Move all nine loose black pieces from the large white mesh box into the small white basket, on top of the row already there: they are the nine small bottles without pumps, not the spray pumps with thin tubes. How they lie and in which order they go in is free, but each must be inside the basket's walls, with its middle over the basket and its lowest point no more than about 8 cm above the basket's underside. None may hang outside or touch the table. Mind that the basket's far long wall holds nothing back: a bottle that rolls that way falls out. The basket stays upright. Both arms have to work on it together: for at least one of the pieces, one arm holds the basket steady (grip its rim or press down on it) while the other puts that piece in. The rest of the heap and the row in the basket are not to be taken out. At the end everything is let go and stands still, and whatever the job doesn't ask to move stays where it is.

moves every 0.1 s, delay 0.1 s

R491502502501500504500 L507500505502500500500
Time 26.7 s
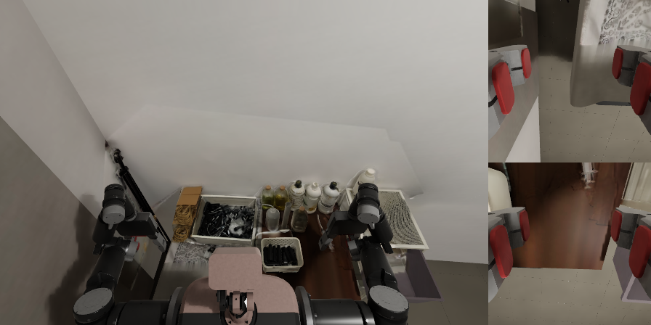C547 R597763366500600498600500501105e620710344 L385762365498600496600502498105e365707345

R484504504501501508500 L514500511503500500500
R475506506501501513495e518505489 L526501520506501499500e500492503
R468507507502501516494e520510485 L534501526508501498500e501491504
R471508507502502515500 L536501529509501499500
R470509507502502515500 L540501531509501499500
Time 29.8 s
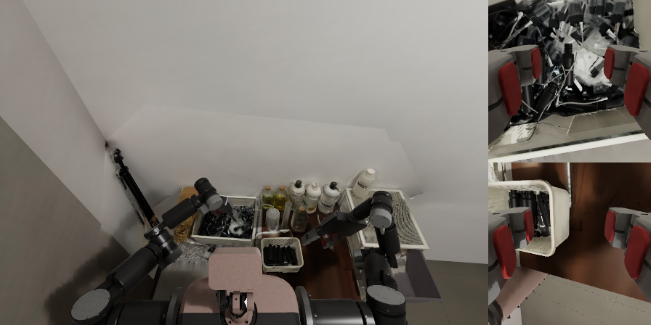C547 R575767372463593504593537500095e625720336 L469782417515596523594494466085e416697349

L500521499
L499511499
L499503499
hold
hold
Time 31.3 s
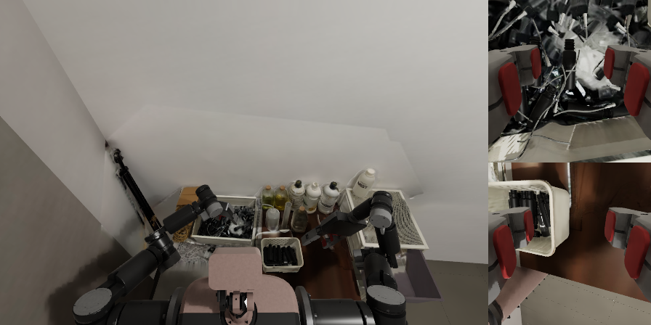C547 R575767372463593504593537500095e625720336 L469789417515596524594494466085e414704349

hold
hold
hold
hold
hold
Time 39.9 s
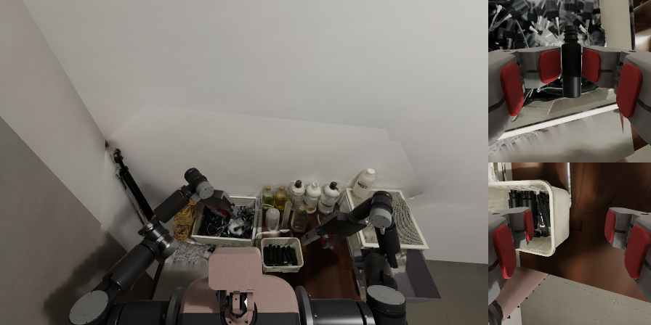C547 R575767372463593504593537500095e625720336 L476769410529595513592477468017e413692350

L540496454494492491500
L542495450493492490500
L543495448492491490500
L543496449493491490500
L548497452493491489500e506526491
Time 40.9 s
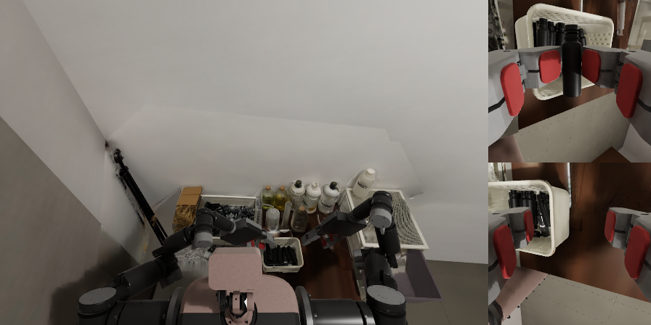C547 R575767372463593504593537500095e625720336 L525767368563578506578437501017e417723341

L555512494500500488500
L554511494500501488500
L538517496500500492500
L523523498500500496500
L512528498
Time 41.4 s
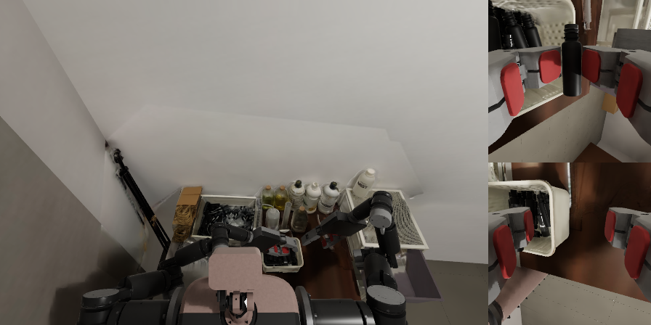C547 R575767372463593504593537500095e625720336 L551774366577564506564423500017e423732333

L507530499
L504527499
L503523499
L502516500e506505491
L500512500e506504492
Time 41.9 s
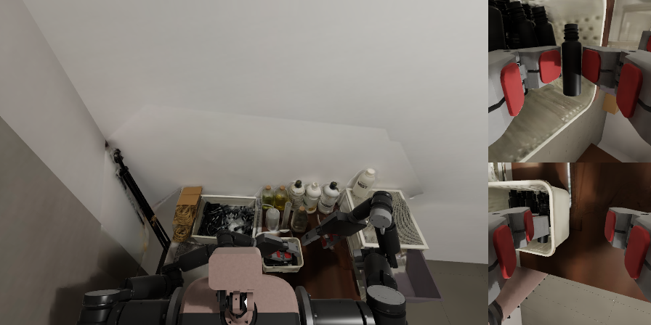C547 R575767372463593504593537500095e625720336 L554787366577563506564423500017e424736329

L501505500
hold
hold
hold
hold
L498498500500500501514
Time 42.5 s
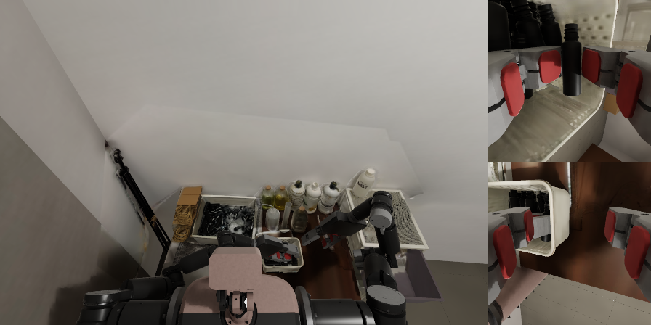C547 R575767372463593504593537500095e625720336 L554790366577563506564423500017e425737327

L497497499500500501514
L497496500500500500514
L497495500500500500509
L496485500
L495476500
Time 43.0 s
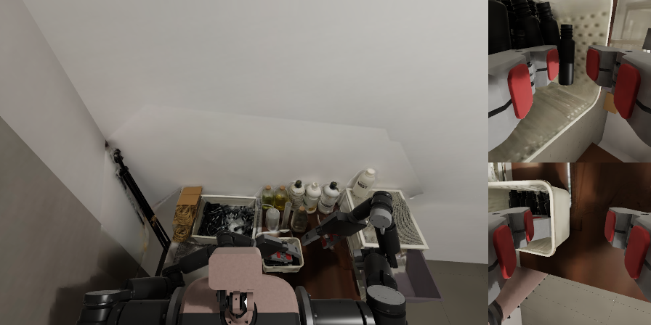C547 R575767372463593504593537500095e625720336 L553787365577564505564423500039e425737328

L492468501500500501500
L489464501500499501505
L473470503502501505500
L457480503503504510500
L446484506504505513500
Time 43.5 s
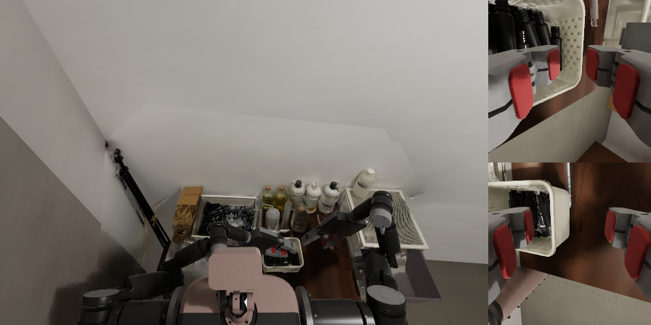C547 R575767372463593504593537500095e625720336 L543772365572569505569428498036e423731333

L439485506504505514505
L438488511505505515500
L439490516505506515500e483464524
L442494528506505514510e481463522
L444498540507504514514
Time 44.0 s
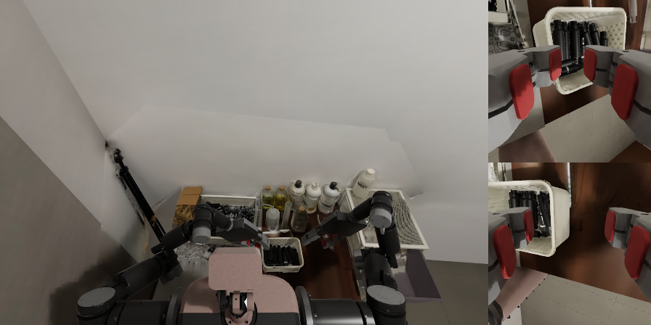C547 R575767372463593504593537500095e625720336 L512767370552585504585449485040e416717345

L449502545507504513510
L453503548506504512513
L453504550506503513510
L453504550506503513510
L454504549506504512510
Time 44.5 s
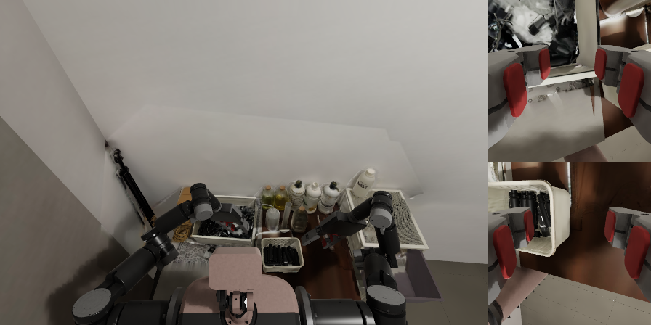C547 R575767372463593504593537500095e625720336 L484770394530595512593474473062e412700350

L454504549507504512512
L456507546507503513510
L458509543506503513509
L469517530504502508500
L479525517503501503500e495520502
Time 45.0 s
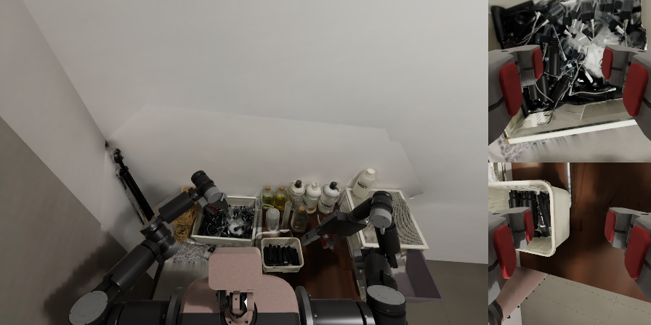C547 R575767372463593504593537500095e625720336 L462774418510597522593499464080e416688350

L489534507e488536504
L494538501501500500505
L497530499
L497522499
L498511500500499500505
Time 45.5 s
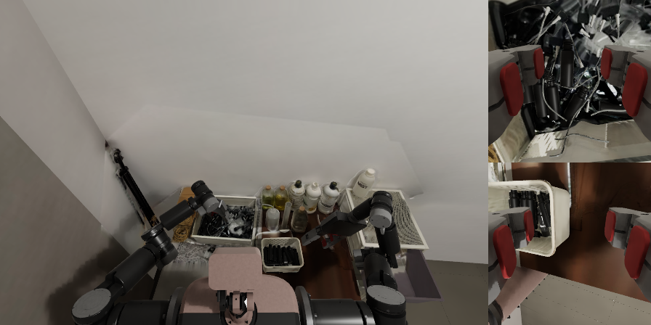C547 R575767372463593504593537500095e625720336 L458789422508597525593501463080e412701350

L500503500
hold
hold
hold
hold
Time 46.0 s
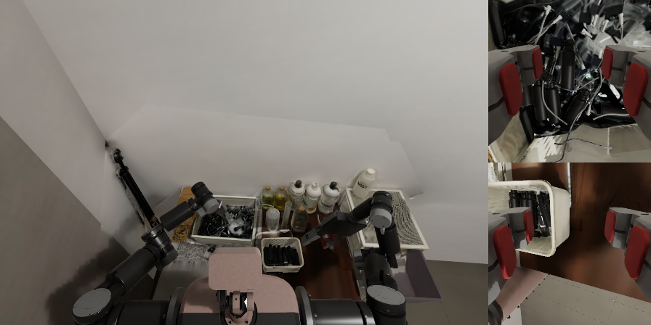C547 R575767372463593504593537500095e625720336 L457790422508596525593501464079e411702350

hold
hold
hold
hold
hold
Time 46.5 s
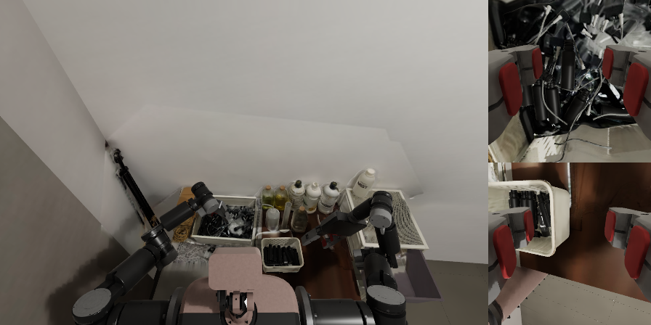C547 R575767372463593504593537500095e625720336 L457790422508596525593501464082e411702350

hold
hold
hold
hold
hold
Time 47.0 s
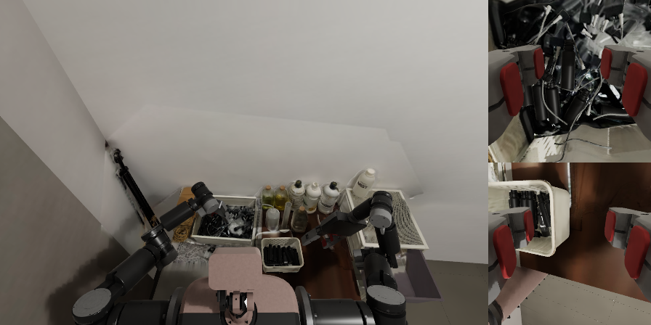C547 R575767372463593504593537500095e625720336 L457790422508596525593501464080e411702350

hold
hold
hold
hold
hold
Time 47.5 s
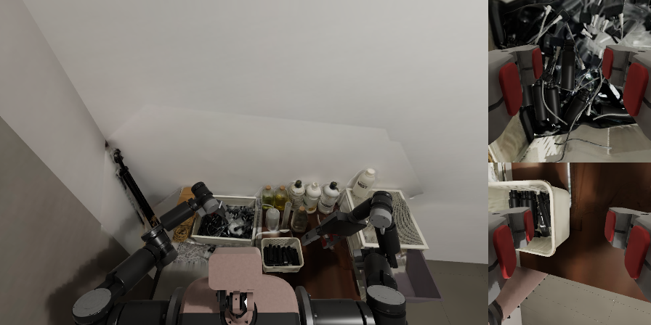C547 R575767372463593504593537500095e625720336 L457790422508596525593501464079e411702350

hold
hold
hold
hold
hold
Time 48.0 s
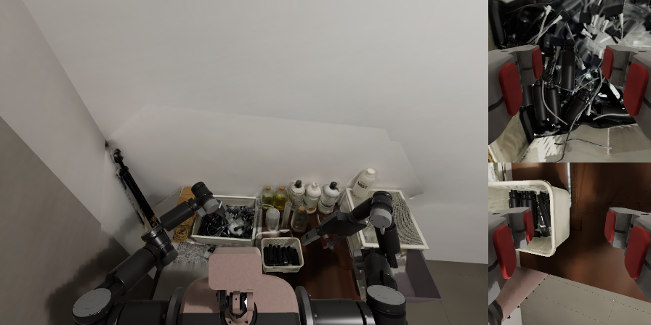C547 R575767372463593504593537500095e625720336 L457790422508596525593501464082e411702350

hold
hold
hold
hold
hold
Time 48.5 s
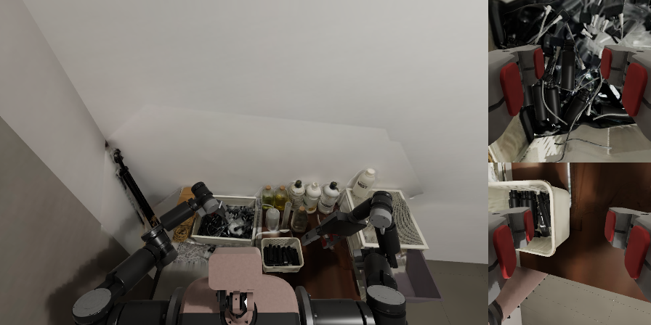C547 R575767372463593504593537500095e625720336 L457790422508596525593501464080e411702350

hold
hold
hold
hold
hold
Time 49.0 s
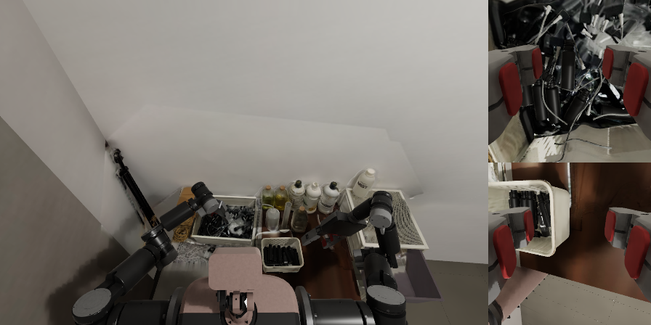C547 R575767372463593504593537500095e625720336 L457790422508596525593501464080e411702350

hold
hold
hold
hold
hold
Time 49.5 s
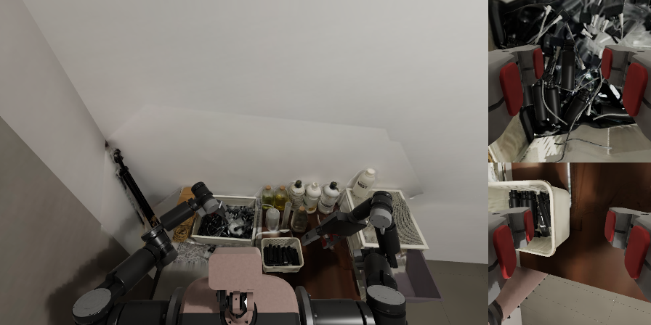C547 R575767372463593504593537500095e625720336 L457790422508596525593501464081e411702350

L501503500499505500471
L503507501499509500473
L504508501498509500512
L505508500498510500500
L505507501499509500500
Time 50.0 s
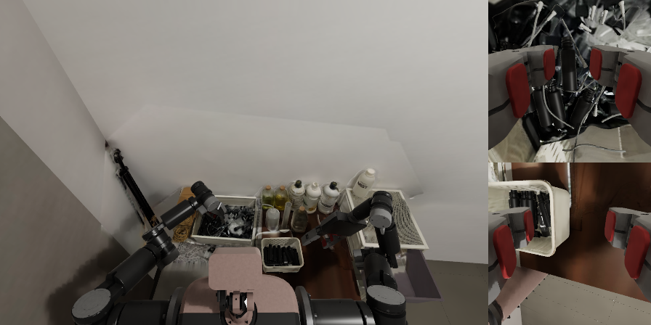C547 R575767372463593504593537500095e625720336 L458795422511597521588501452050e413700350

L504507501499508500505
L502507500499504500500e513487496
L501508500e506497498
L500508500501500500500
L501509499
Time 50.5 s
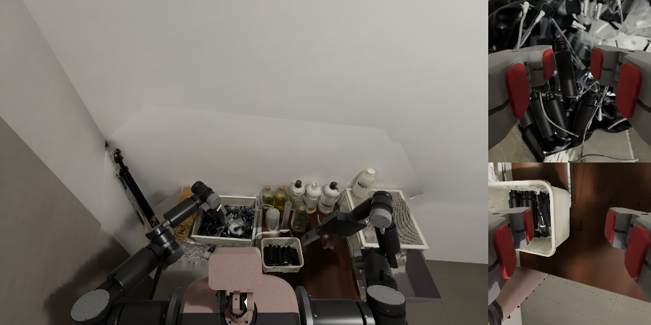C547 R575767372463593504593537500095e625720336 L459798422513597520583500445053e418695349

L500510499
L498511499e485523502
L499509500501500499500e489519501
L500506499e491513501
L499506499
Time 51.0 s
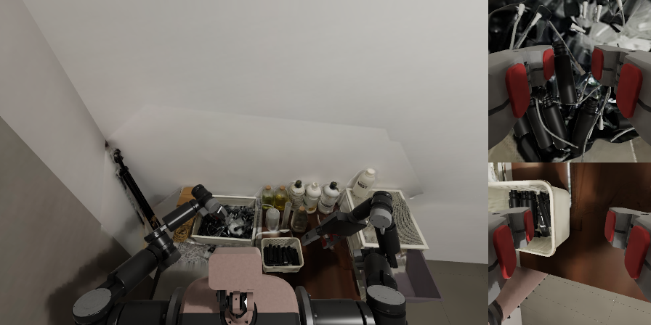C547 R575767372463593504593537500095e625720336 L460801423514597522583501444053e414703349

L500503500
hold
hold
hold
hold
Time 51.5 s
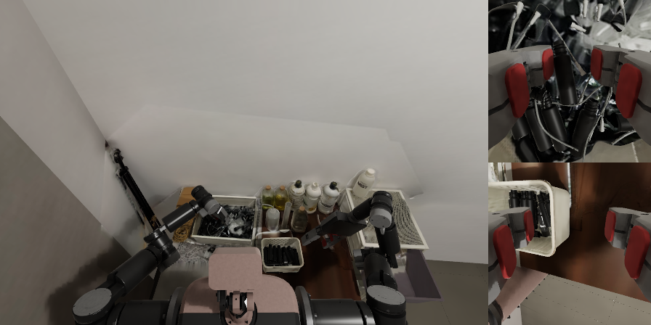C547 R575767372463593504593537500095e625720336 L460802423514596522583500444053e413704349

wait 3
L498499501500500500481
L495497502500500500481
L492500502
L497501501
L500503500500500500491
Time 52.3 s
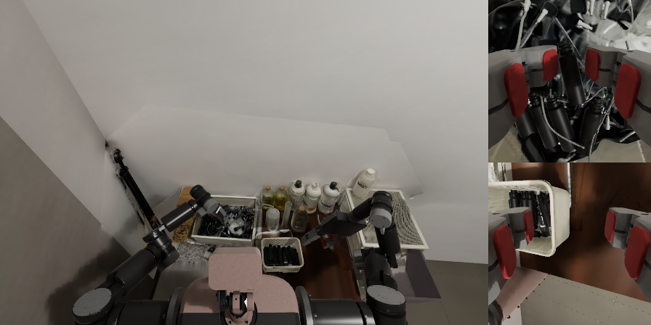C547 R575767372463593504593537500095e625720336 L458802424514597522583501445031e412704350

L500504500
L500503500
L501503499
L500503499500500500496
L500502500500500500495
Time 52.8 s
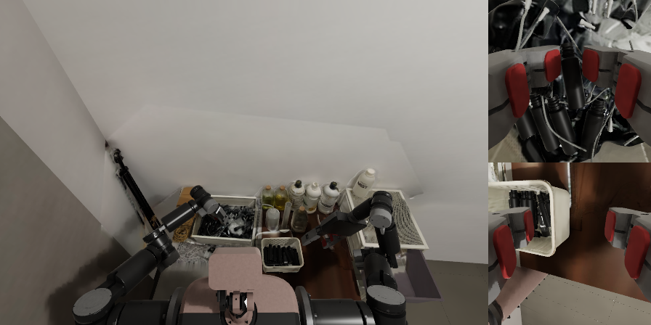C547 R575767372463593504593537500095e625720336 L458803424514597522584501445020e412704350

L500502499500500500506
hold
Le505497499
Le505496499
Le505495499
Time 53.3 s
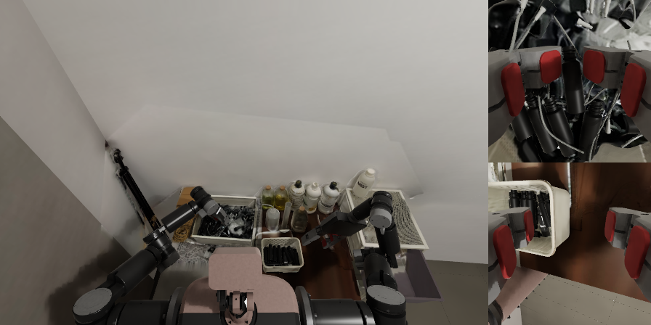C547 R575767372463593504593537500095e625720336 L459804424514596522583501445016e412705349

Le505496499
Le505496499
Le505495499
Le505495499
L500492500e504493500
L501485500e503490501
L502474501e503486501
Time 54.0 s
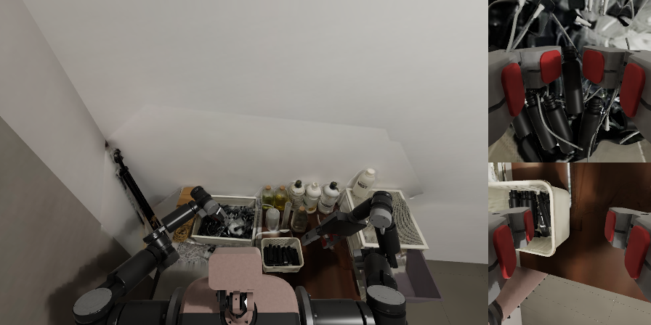C547 R575767372463593504593537500095e625720336 L458803422514597521583501445016e412704349

L503466501e503482502
L505456501
L506448501
L506451502502501500500
L505457502e504474498
